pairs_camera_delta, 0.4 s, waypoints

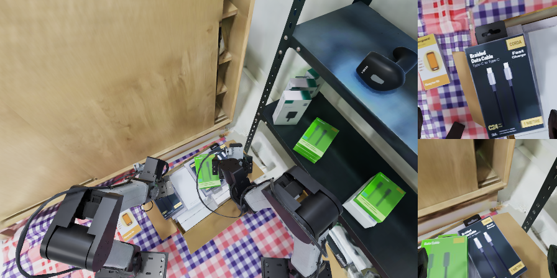R 78 66 901, -8 -52 85, 100 -8 5, 97. L -207 194 886, -13 22 97, 94 -30 19, 98. Camera 1226, 2 -49 -87

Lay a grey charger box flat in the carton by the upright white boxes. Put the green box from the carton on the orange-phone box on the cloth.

R: position x=+58 y=-31 z=-47 rotation rx=+5.2 ry=+0.8 rz=+2.0 grip=+1 | L: position x=+5 y=-5 z=+2 rotation rx=+0.0 ry=+0.3 rz=+0.5 grip=+1
